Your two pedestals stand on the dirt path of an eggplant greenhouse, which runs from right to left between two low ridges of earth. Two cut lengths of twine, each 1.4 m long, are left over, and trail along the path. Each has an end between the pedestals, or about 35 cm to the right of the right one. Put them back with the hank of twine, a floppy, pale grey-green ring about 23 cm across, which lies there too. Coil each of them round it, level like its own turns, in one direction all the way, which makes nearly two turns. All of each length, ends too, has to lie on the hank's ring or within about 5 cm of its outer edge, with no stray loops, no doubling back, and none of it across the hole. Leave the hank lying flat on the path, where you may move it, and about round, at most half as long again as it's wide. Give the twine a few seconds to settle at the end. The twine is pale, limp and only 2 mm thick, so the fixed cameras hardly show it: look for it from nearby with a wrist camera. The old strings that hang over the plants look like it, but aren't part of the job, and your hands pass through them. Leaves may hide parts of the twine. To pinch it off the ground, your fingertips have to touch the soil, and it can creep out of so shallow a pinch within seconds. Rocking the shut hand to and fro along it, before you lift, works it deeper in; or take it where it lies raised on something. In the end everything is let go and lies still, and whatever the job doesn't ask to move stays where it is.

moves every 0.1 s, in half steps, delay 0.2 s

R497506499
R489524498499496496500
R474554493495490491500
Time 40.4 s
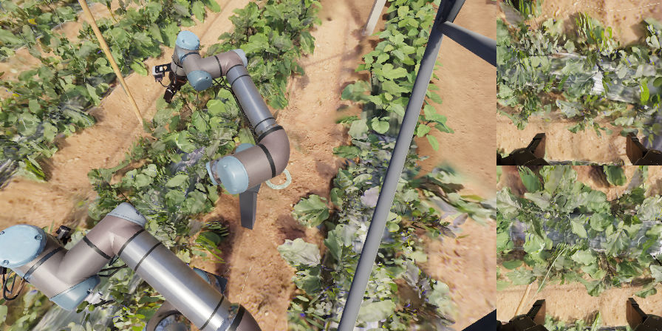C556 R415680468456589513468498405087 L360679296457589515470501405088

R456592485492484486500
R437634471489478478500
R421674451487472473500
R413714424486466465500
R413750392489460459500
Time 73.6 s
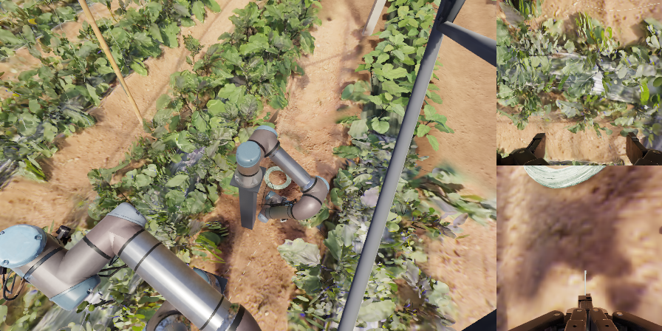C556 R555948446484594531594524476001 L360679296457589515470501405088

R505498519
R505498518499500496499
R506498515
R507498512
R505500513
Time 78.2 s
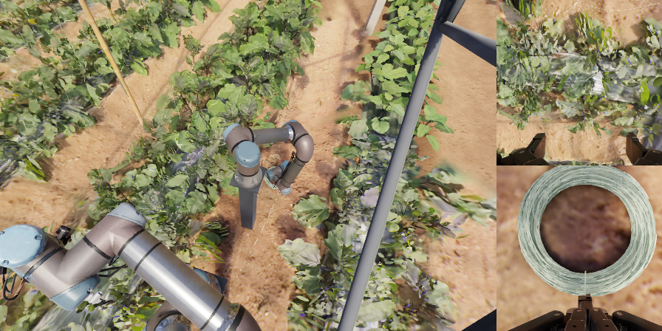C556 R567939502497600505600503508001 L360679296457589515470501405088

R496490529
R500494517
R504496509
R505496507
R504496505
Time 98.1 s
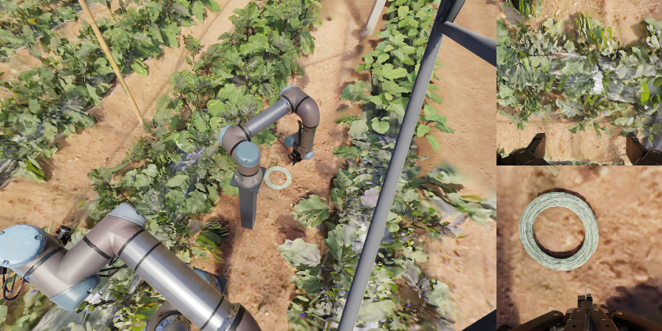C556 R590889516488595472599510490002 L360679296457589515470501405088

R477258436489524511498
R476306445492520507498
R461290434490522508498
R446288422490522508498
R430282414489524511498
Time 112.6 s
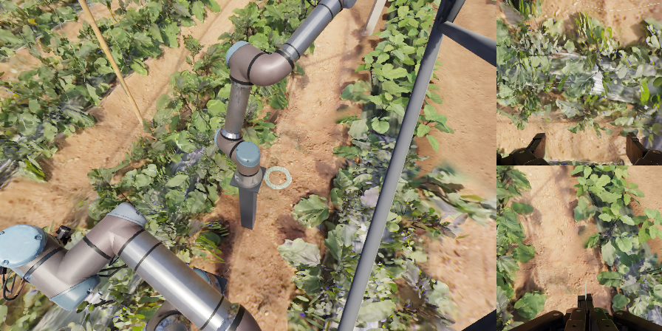C556 R602644566529590531581494442002 L360679296457589515470501405088

R473532502
R468532502498502505498
R468536500498504505498
R468536500498504505498
R470532501
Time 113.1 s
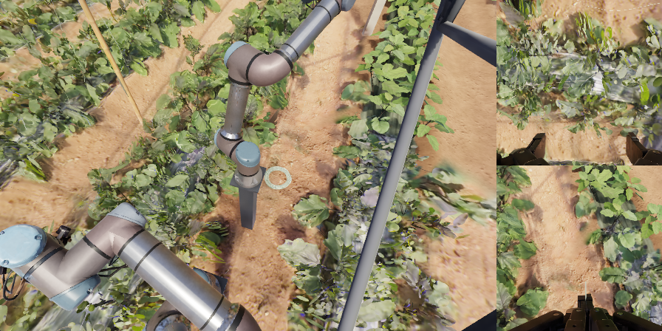C556 R599648566527591530581495441002 L360679296457589515470501405088

R470530501497502503498
R468530502
R467532502497500503498
R467532502498500505498
R465532503496502506498
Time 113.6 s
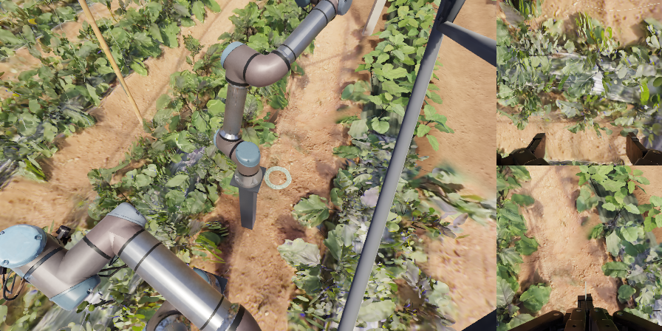C556 R595654566526592528580496440002 L360679296457589515470501405088

R465532503496502506498
R465532503496502506498
R467530502
R467530502
R467530502497500503498
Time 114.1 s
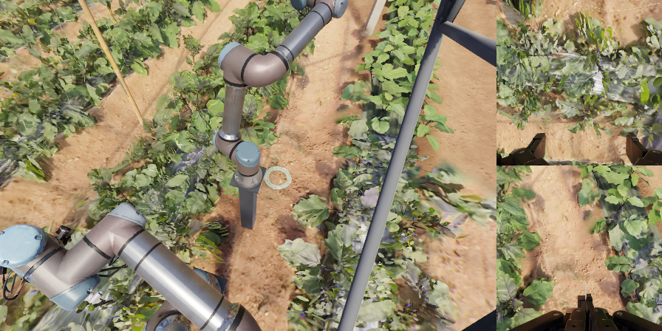C556 R590659567523594526580497440002 L360679296457589515470501405088

R465530503
R465530503498500505498
R463530504
R463530504498502505498
R461530504
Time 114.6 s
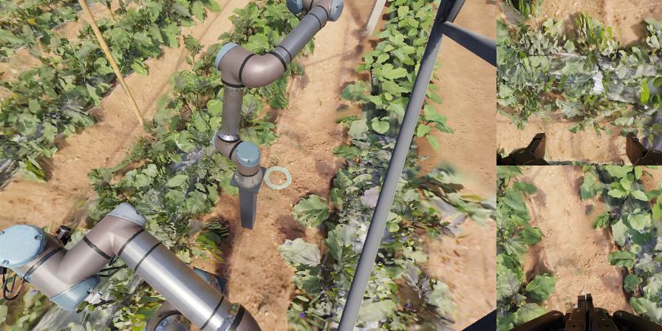C556 R585664567521595525580498440002 L360679296457589515470501405088

R465528505
R467528502499502503498
R467528502497500503498
R464528501
R462528502498500505498
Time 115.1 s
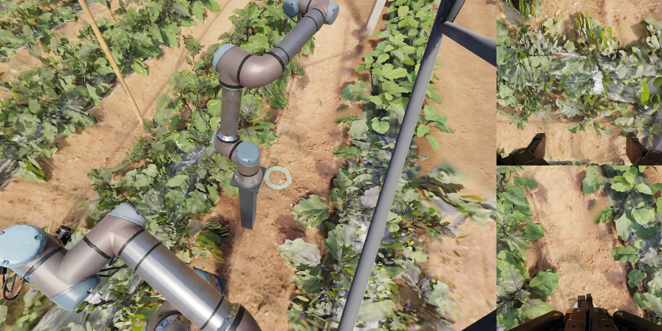C556 R580669568519595523579499439002 L360679296457589515470501405088

R462530502
R462530502498502505498
R462530502
R467526502
R466526500499502503498
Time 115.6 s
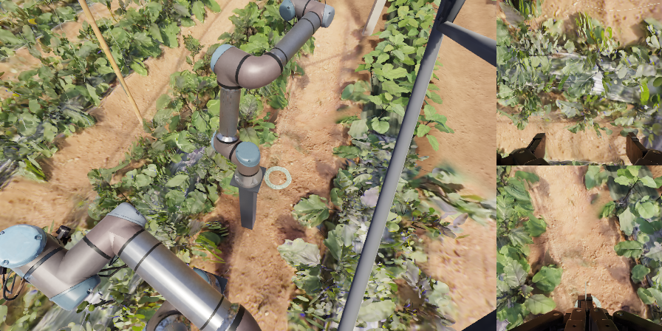C556 R574674568517596522579500439002 L360679296457589515470501405088

R466526496499500503498
R464528495497500503498
R463530493
R463530493498502505498
R463530493
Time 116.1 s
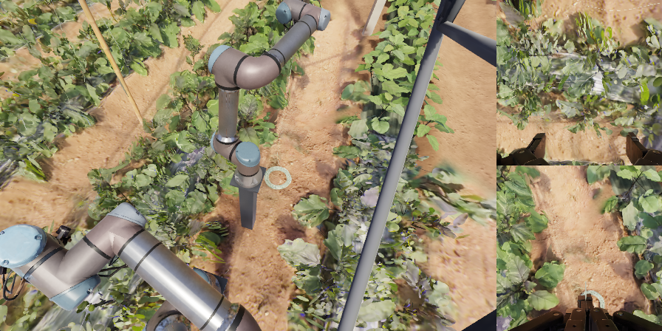C556 R569678568515597521579501439002 L360679296457589515470501405088

R463530493498502505498
R466526494
R467526491
R468528489497500503498
R467528487
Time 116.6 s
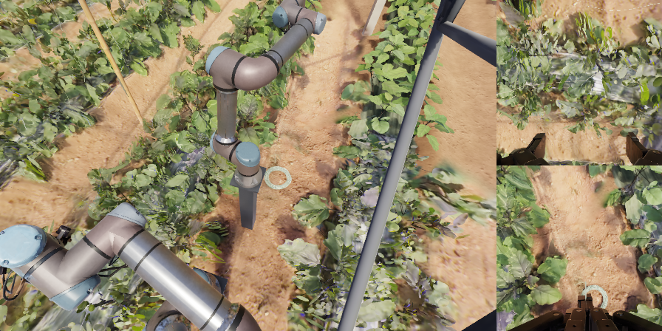C556 R564683567513597519578502438002 L360679296457589515470501405088

R466530485497502503498
R464530486
R464530484497502503498
R464530484
R469526486497502503498
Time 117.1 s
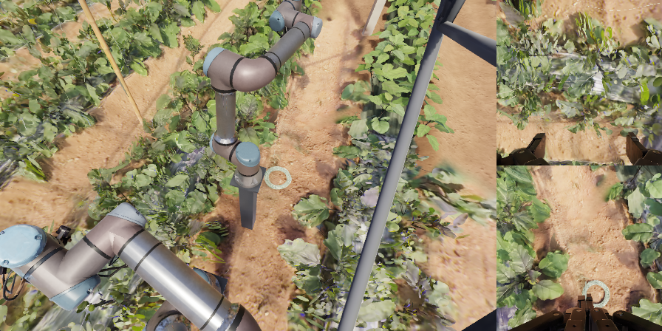C556 R559688565512598518578502438002 L360679296457589515470501405088

R470528484
R471528481497502503498
R470528479
R470530477497500503498
R470530477497500503498
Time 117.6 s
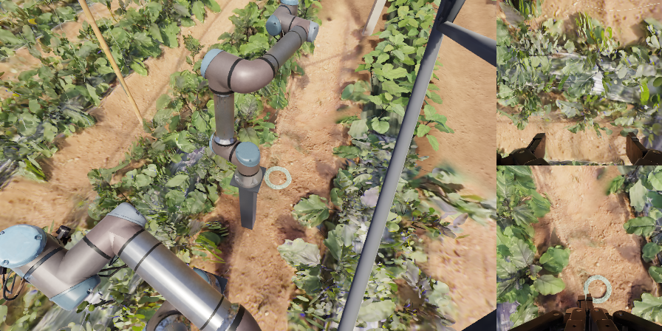C556 R554693563510598516578502437002 L360679296457589515470501405088

R470530477497502503498
R470530477497502503498
R472528479
R474528478497502503498
R475528475
